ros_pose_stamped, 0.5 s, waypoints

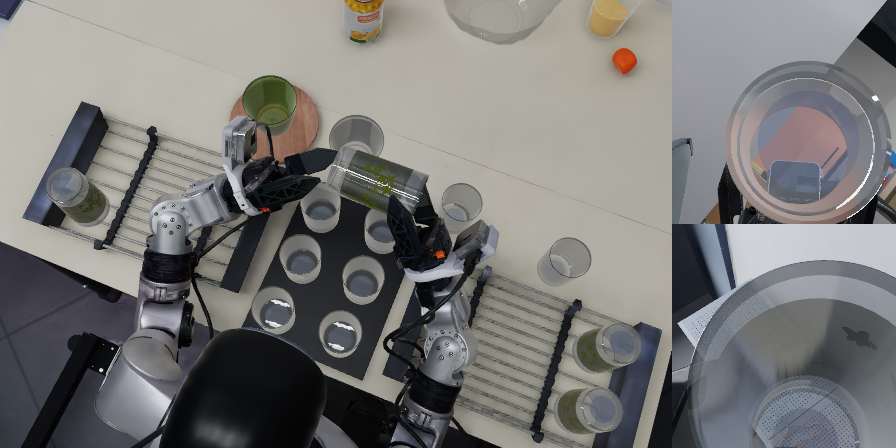R 323 -37 271, 50 58 65, 80 -2 -60, 61. L 316 63 263, 40 -77 50, -76 2 65, 74. Camera 41 -69 1020, 27 11 -95, 38 -93 0
right_pose: {position: {x: 0.3225, y: -0.0372, z: 0.2708}, orientation: {x: -0.420, y: 0.008, z: -0.578, w: 0.700}}
right_gripper: {position: 0.0609}
left_pose: {position: {x: 0.3163, y: 0.0631, z: 0.2627}, orientation: {x: 0.497, y: -0.061, z: 0.491, w: 0.713}}
left_gripper: {position: 0.0744}

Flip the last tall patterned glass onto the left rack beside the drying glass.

right_pose: {position: {x: 0.3225, y: -0.0373, z: 0.2707}, orientation: {x: -0.420, y: 0.008, z: -0.578, w: 0.700}}
right_gripper: {position: 0.0204}
left_pose: {position: {x: 0.3239, y: 0.0279, z: 0.2707}, orientation: {x: 0.501, y: -0.062, z: 0.492, w: 0.710}}
left_gripper: {position: 0.0702}
